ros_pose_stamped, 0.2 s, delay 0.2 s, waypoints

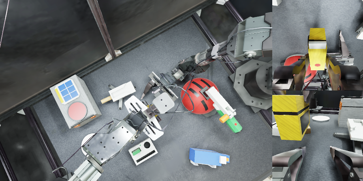R 173 -22 21, -19 97 -15, 98 20 1, 49. L 135 -12 118, 5 -43 -90, 99 12 0, 29. Camera 131 52 753, 15 -8 -99, -51 -86 0
right_pose: {position: {x: 0.1734, y: -0.0220, z: 0.0213}, orientation: {x: -0.479, y: -0.588, z: -0.415, w: 0.503}}
right_gripper: {position: 0.0491}
left_pose: {position: {x: 0.1348, y: -0.0115, z: 0.1176}, orientation: {x: 0.647, y: 0.729, z: -0.147, w: 0.168}}
left_gripper: {position: 0.0294}

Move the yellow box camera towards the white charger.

right_pose: {position: {x: 0.1734, y: -0.0218, z: 0.0214}, orientation: {x: -0.477, y: -0.589, z: -0.414, w: 0.504}}
right_gripper: {position: 0.0500}
left_pose: {position: {x: 0.1770, y: 0.0170, z: 0.1084}, orientation: {x: 0.621, y: 0.749, z: -0.147, w: 0.179}}
left_gripper: {position: 0.0000}
